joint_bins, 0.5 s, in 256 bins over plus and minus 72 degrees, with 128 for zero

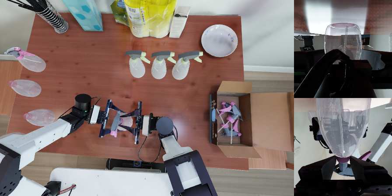R joints 20 124 45 84 -67 4, 317 -3 128, 2 100 5, -100 2 1, 30. L joints -23 122 58 19 71 46, 317 5 58, -13 -96 -23, 99 -14 1, 77. Camera 310 -146 713, 18 7 -98, 6 -100 -6

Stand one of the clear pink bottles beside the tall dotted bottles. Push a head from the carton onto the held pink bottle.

128 128 128 127 129 129 125 128 128 128 128 128 129 109
